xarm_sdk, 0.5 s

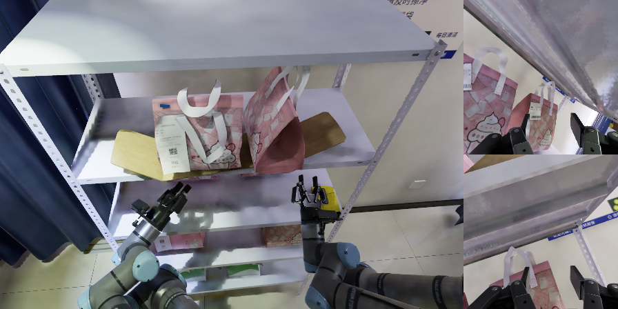R 439 -282 225, 92 0 39, 14 -94 -31, 57. L 389 170 234, 79 -56 23, -59 -60 54, 58. Camera -213 -3 1062, 67 0 -74, 1 -100 0
right.set_servo_cartesian([438.7, -281.7, 224.6, -38.4, -60.0, -137.3])
right.set_gripper_position(555)
left.set_servo_cartesian([389.5, 170.2, 234.3, 66.6, -54.2, 73.8])
left.set_gripper_position(560)

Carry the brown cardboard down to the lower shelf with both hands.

right.set_servo_cartesian([418.6, -307.4, 250.9, -46.1, -58.4, -119.1])
right.set_gripper_position(558)
left.set_servo_cartesian([365.6, 166.6, 267.5, 58.0, -48.7, 87.8])
left.set_gripper_position(558)
